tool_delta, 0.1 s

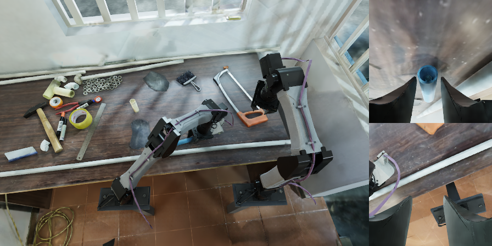R 284 718 431, 12 94 32, 94 0 -35, 41. L 15 970 412, -22 97 -7, 30 0 -95, 33. Camera 984, -2 89 46, 100 2 0

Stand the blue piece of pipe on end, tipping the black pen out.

R500500500500500500501 L500500500500500500476
